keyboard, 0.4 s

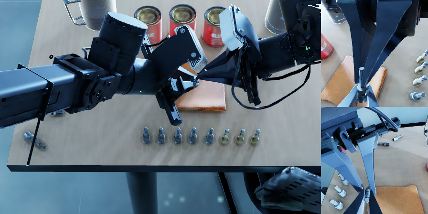R 75 598 430, -92 40 -3, 3 15 99, 5. L 51 616 425, 76 56 33, 33 11 -94, 12. Camera 698, 0 86 52, 100 0 0

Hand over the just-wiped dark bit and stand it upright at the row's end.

R> x5 L> a11 r6 s4 j1 z17
